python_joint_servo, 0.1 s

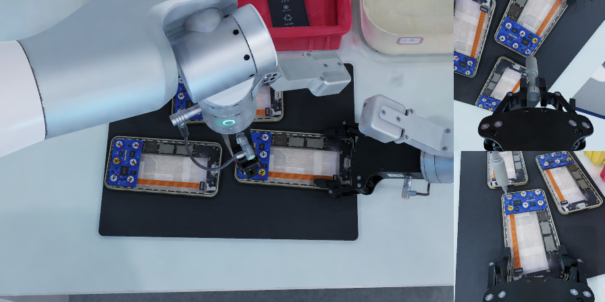R joints 30 43 -51 -85 27 9 47, 424 -63 24, 17 83 -54, 98 -20 1, 63. L joints -109 17 118 -89 -106 68 -2, 404 56 114, -1 0 -100, -89 -45 1, 15. Camera 154 -1 861, 32 9 -94, 4 -100 -8
right.servo_j([0.530, 0.754, -0.891, -1.489, 0.471, 0.161, 0.813])
right.gripper.move(0.063)
left.servo_j([-1.894, 0.300, 2.062, -1.558, -1.842, 1.189, -0.042])
left.gripper.move(0.015)

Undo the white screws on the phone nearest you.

right.gripper.move(0.062)
left.servo_j([-1.961, 0.273, 2.129, -1.554, -2.013, 1.146, 0.046])
left.gripper.move(0.000)
